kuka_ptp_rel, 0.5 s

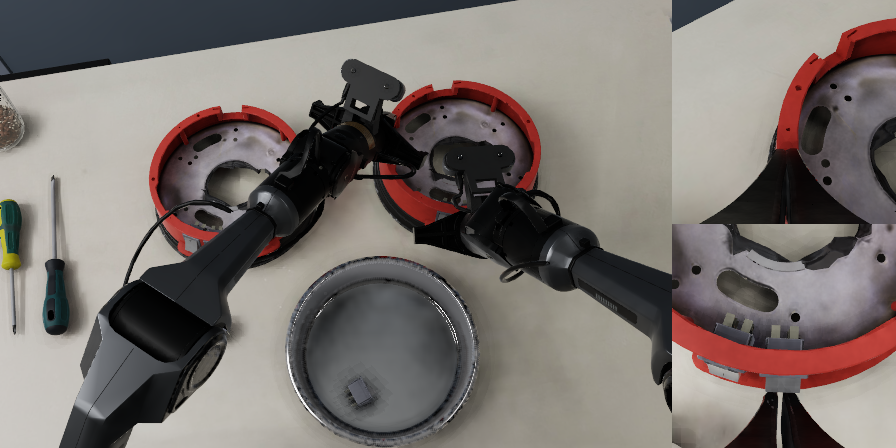R joints 29 100 -54 -24 38 48, 352 -197 64, 38 -3 -92, -7 -100 1, 0. L joints -33 145 -118 -1 18 0, 523 -112 85, 62 -48 -62, -62 -78 -1, 0. Camera 14 -12 852, 43 -1 -90, -12 -99 -4

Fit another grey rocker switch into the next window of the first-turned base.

R: PTP_REL {A1 3.44, A2 -14.24, A3 8.30, A4 1.57, A5 -1.48, A6 3.64}
R: GRIP(14.9)
L: PTP_REL {A1 0.13, A2 -6.80, A3 3.61, A4 0.67, A5 6.73, A6 7.14}
L: GRIP(13.4)
